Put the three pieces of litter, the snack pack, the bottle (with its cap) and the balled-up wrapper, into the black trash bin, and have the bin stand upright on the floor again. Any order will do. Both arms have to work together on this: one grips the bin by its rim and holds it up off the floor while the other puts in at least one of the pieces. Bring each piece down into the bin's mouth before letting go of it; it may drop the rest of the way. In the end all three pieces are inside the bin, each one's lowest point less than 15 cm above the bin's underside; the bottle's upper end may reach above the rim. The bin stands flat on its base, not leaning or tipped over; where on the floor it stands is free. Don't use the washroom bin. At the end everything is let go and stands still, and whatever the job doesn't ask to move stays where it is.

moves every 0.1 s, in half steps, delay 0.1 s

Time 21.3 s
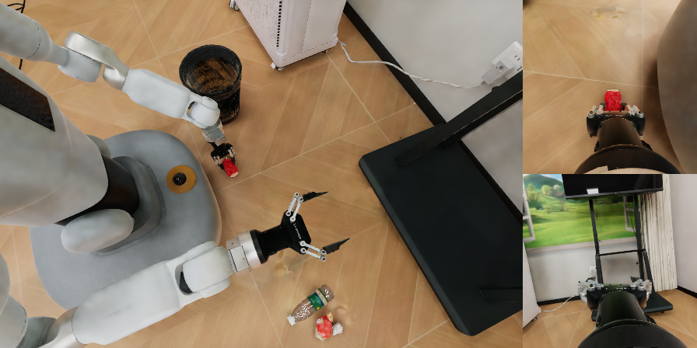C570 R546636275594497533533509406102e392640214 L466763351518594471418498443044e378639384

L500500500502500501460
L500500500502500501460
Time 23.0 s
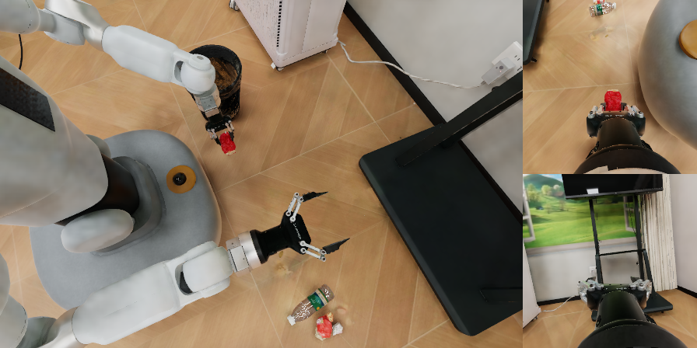C570 R546636275594497533533509406102e392640214 L469718362517596478407508464043e372624406

L504378557515524491490e492450547
L504378557513524491490
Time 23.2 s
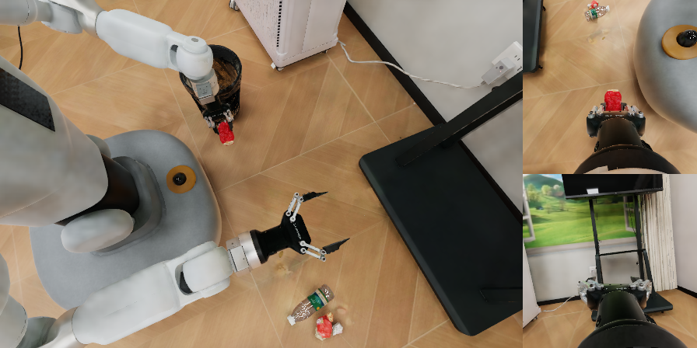C570 R546636275594497533533509406102e392640214 L469706368517597481404512473043e371619410

L495386573513526491490
L489392581512524492490
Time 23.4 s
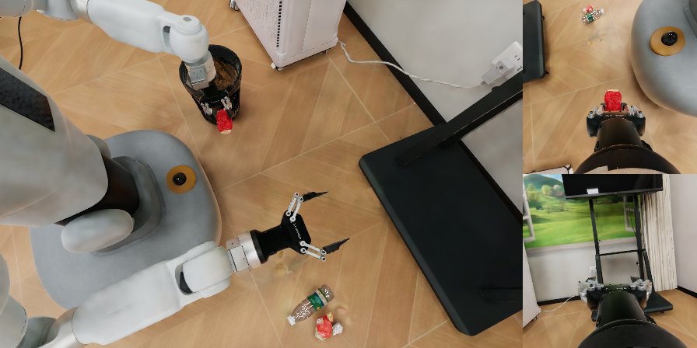C570 R546636275594497533533509406102e392640214 L468695374518597483403516483043e369613415

L477410597514522493490
L476424605515524491490e455414545
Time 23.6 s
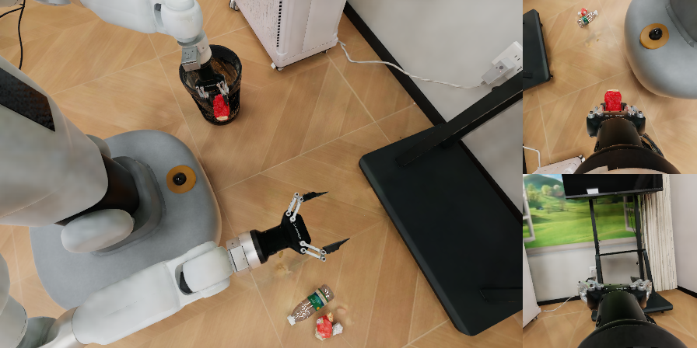C570 R546636275594497533533509406102e392640214 L466685383519597486402518492043e366605420

L471454621516524494490e449416538
L473474631516524494490
